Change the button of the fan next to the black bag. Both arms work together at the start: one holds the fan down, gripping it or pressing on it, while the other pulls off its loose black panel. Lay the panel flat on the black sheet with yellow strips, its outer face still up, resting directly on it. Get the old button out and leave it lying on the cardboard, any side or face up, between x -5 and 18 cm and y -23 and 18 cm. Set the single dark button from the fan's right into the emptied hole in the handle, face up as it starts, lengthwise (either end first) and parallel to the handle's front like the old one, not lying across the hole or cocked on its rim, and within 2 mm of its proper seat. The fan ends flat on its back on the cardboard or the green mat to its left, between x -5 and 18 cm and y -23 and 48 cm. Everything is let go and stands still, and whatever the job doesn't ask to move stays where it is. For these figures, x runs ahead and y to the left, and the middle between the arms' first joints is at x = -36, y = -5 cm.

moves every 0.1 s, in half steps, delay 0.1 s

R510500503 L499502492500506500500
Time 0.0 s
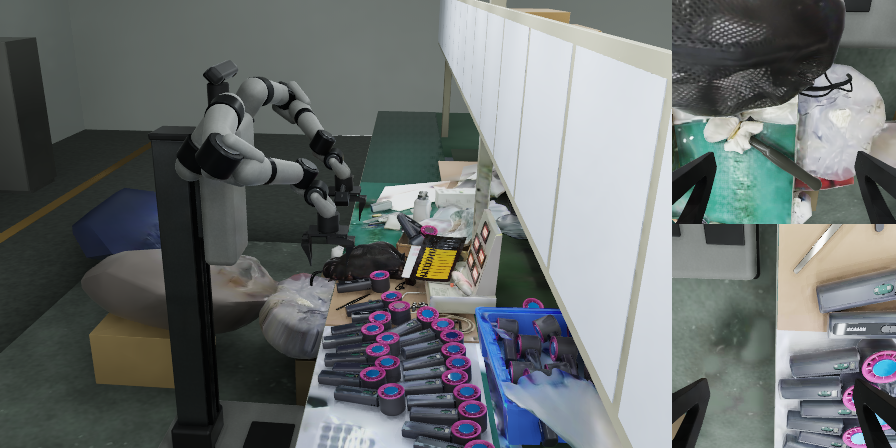C521 R498678643501600501600499494090e440593591 L509679731503600501400503508089e459592789

R523502508500496502500 L492510485502514502500
R542506514501494506488 L493512467504528500493
R558506520501492506488 L491514453504540500493
R581508530501488508480e572520533 L491516437504554498487e535492468
R590512537501486512487e583524544 L492518426506562495491e544490459
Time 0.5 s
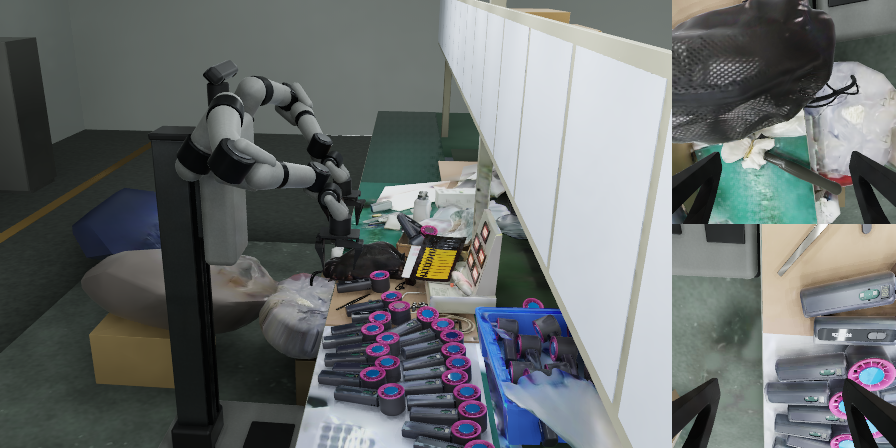C521 R506681643496600500600504496074e447597594 L507681723504600503405503530080e463593786

R601510546501484512477 L497516414507570493485
R600512556501482514484 L499514408507574493490
R592514571501482512474 L489520413510576497484
R577514587501482512484 L487522417510576497490
R539514609503488508480 L491518435508574495480
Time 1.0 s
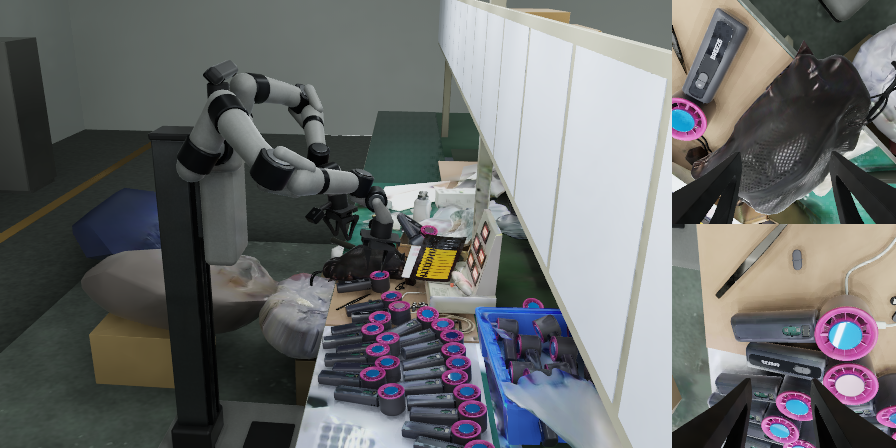C521 R530686653484599498599516506032e467604608 L506684701512599503442505581053e474592776

R510514618502494502489 L493516448508574495486
R482512616502496502494e537510563 L493526450508556497494
R467514608e532506559 L492534444506538497500
R474518581 L490542443502520500500
R490520563 L491550453502506502500
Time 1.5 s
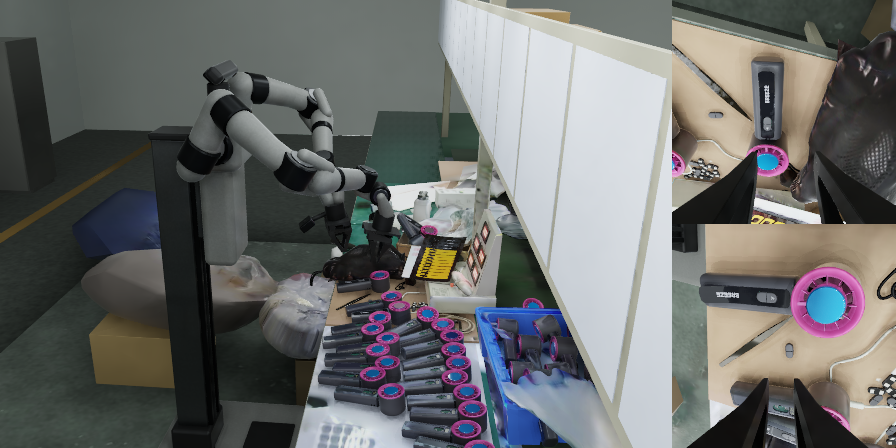C521 R529690678480598498598520510016e478610623 L506687685518598501487502599036e482595765

R495528533 L491548475
R491532513 L491538487
R494520505 L492526499
R500508502 L494516505
R502502504 L495510507
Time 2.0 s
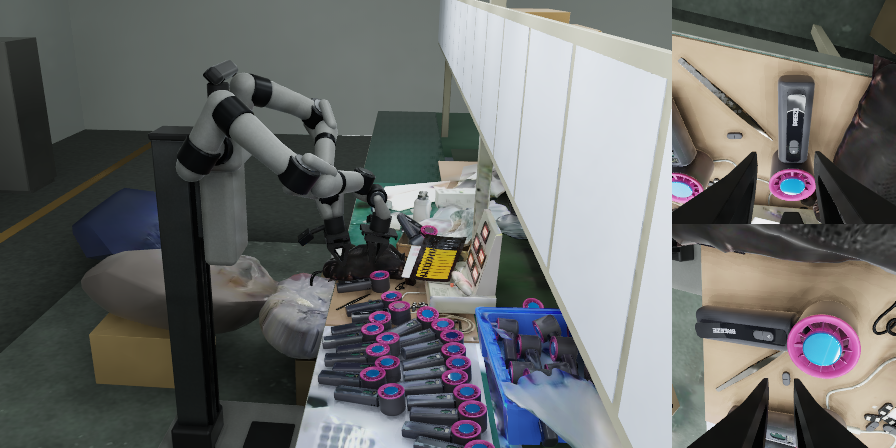C521 R528694684482598498598518510016e479613628 L506694679518598501488501599036e486601759

R500502504 L495510507
R500502504 L495510507
R500502504 L495512507
L496508504
L498506502
hold
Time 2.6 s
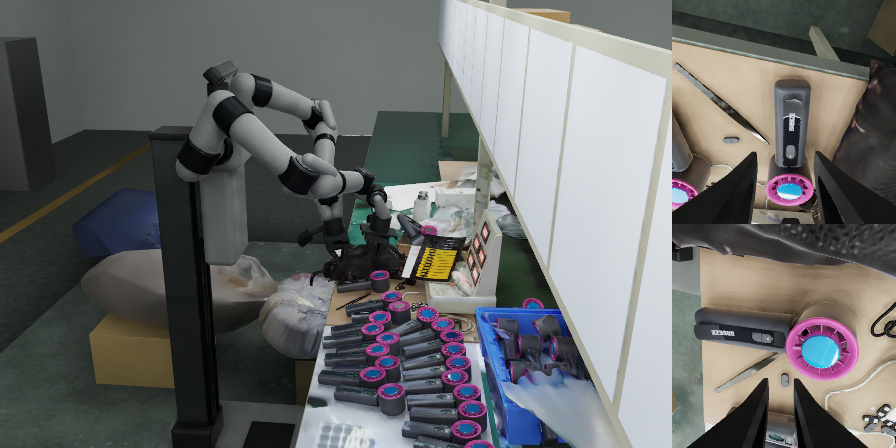C521 R528694685482598498598518510016e480613628 L505695680517599501488501599036e486601759

hold
hold
hold
hold
R502506502500500500485 L500510502500502500491
R502514502500498500485 L498520504500502500491
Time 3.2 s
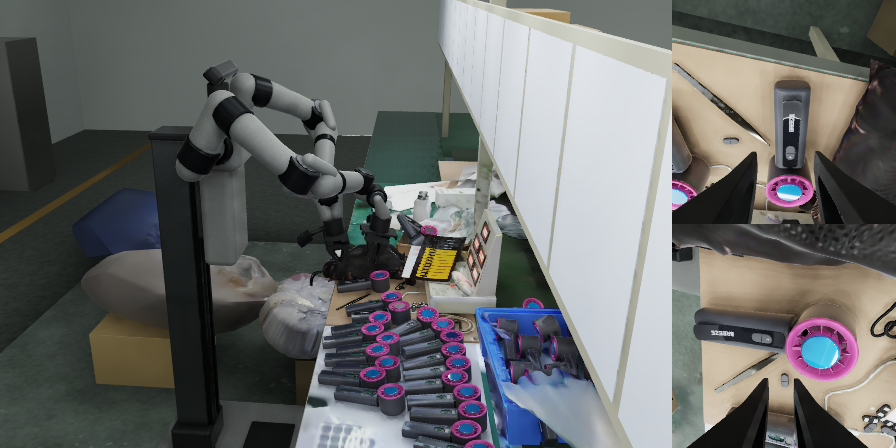C521 R528694685482598498598518510010e480613628 L505695680517598502488500599034e486602759

R500528504 L497538506500502500495
R501534506 L496546502
R497530506 L496538500
R497522506 L498528498
R498518504 L500524498
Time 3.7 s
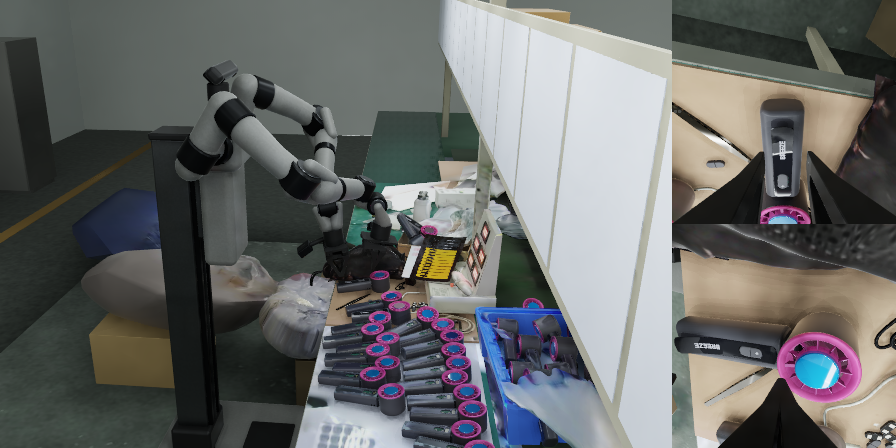C521 R529700685482598498598518510000e480617630 L505704682517598503489499599026e486606758

R498516502 L498524500
R498514502 L496520498
R498508502 L500512496
R496508502 L500510498
R496510502 L500510498
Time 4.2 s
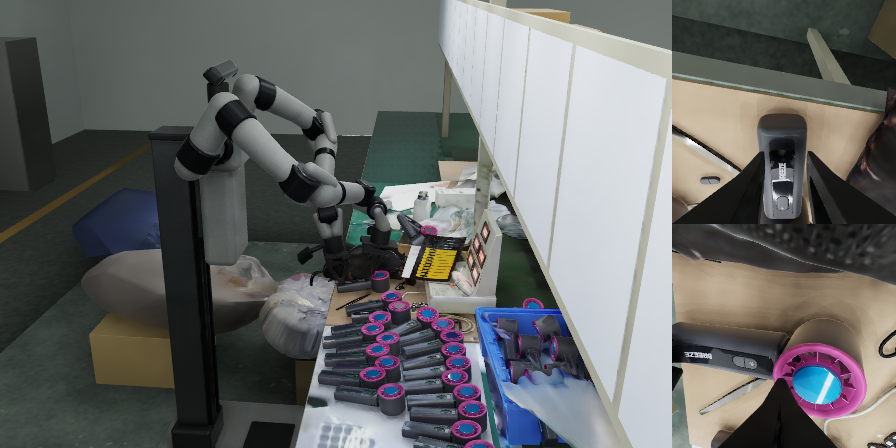C521 R529703685482598498598518510000e480619631 L505709682517598502489499599026e486609757

R496510502 L498508498
R494508501 L500504498
R494506499 L500504498
R494506499
R494506499
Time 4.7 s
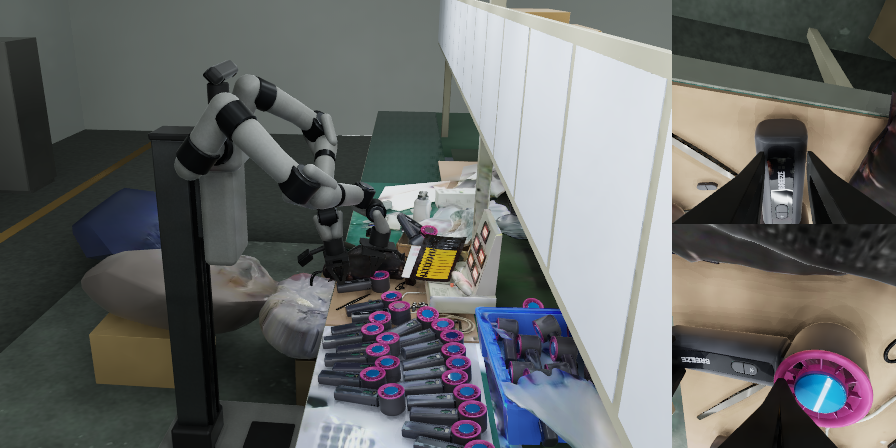C521 R528705685482598498598518510000e479620631 L505711682517598502489499599026e486610757

R492508499 L502502498
R492508499 L502502498498500500486
R492508499 L500500498498500500486
R492508499 L500500500500500500494
R492508499 L498500500
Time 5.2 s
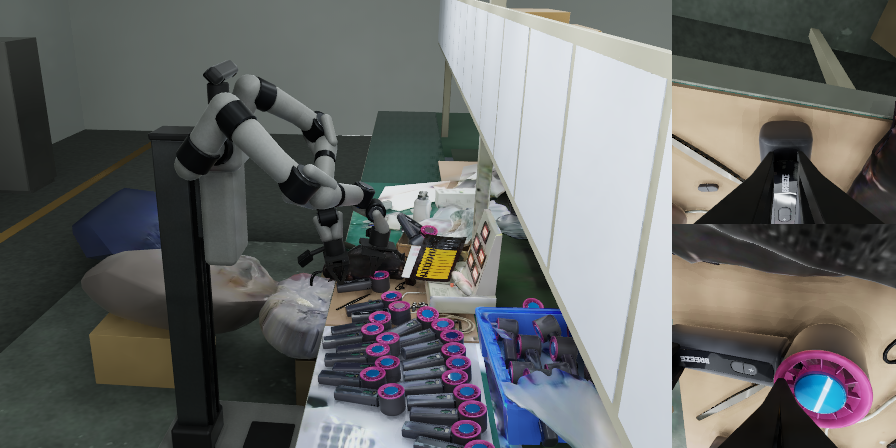C521 R528705685483598498598517510000e479620630 L505711682517598502489500599014e486611757

R492508499
R492508499
R492508499
R492508499
R492508499
R492508499
R492508499
R492508499
R492508499
R492508499
R492508499 L498490502
R492508499 L496480504
R492508499 L486470499
R492508499 L480464498
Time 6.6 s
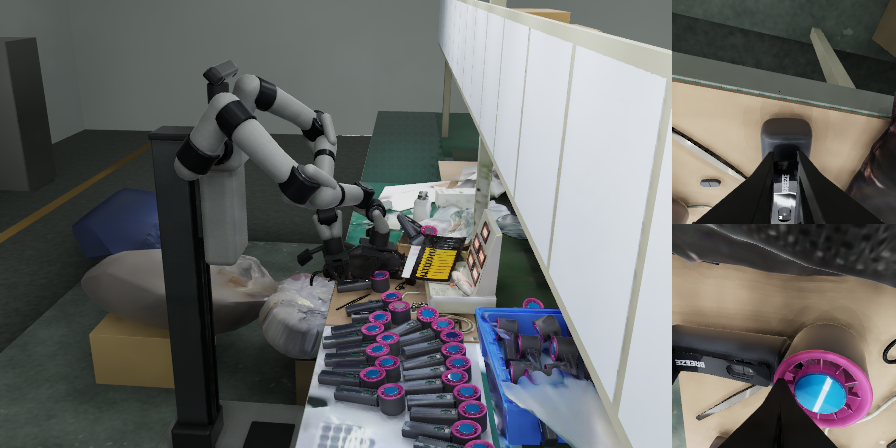C521 R528705685483599498598517510000e479620630 L504709682518598501489501599014e486610758

R492508499 L484458506
R492508499 L489454513
R496496498 L496456517
R498484498 L502458518
R505468489 L508460519
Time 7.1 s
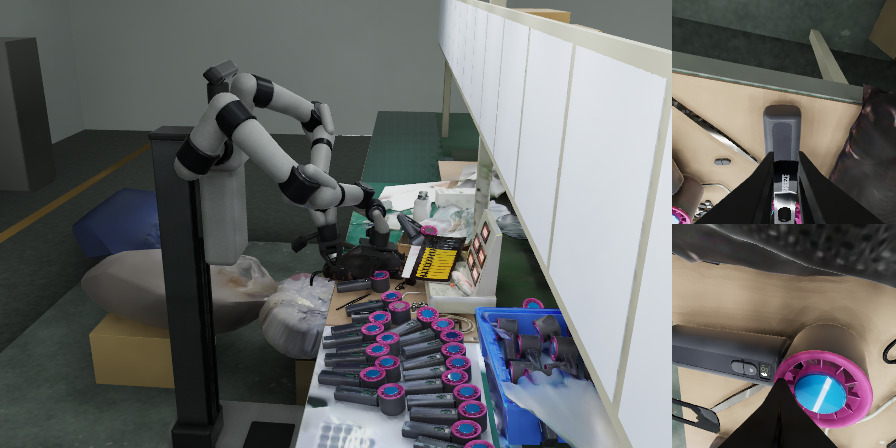C521 R528705685483599498598517510000e479619630 L501700683518598500490501599014e485603761

R514456478 L510462521
R521460448 L524468518
R526470425 L536472514
R528474401 L543482512500494502500
R525474391 L548490513500486502500
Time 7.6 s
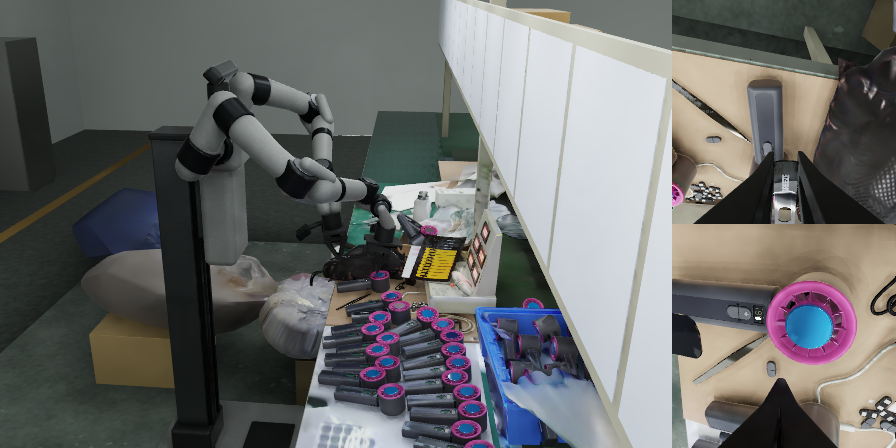C521 R532698675483599498598517512000e477614624 L505693687517599501490500599014e483597764

R515472388 L563494510498484500500
R504472387500500498500 L575496506498484502500
R487474389501502494500 L595496508500482502500
R478474388503504488500 L599498504498482504500
R472474388501504486500 L601500506498482504500
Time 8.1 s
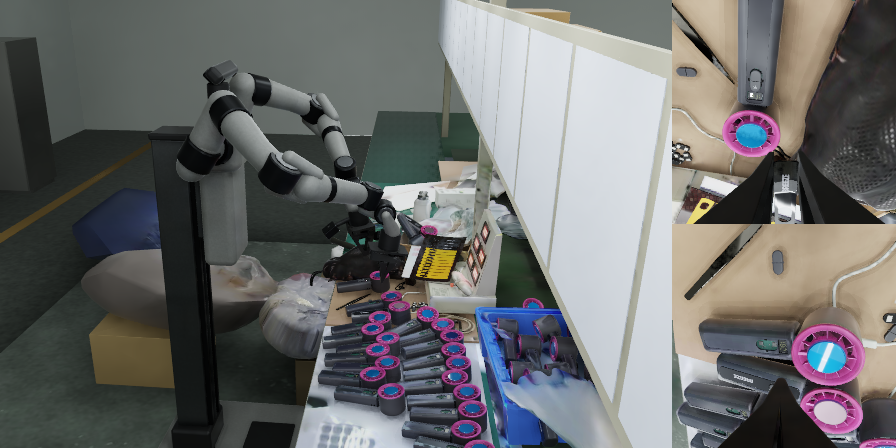C521 R532694649485599498598515511000e468606609 L526691691517598504475501597014e484598762

R468472387501504488500 L601500508498480504500
R469472397501502490500 L599500504498482504500
R468478401501504490500 L601500502498482504500
R474480418501502492500 L597502500498478504500
R475484432501502494500 L590504499498476504500
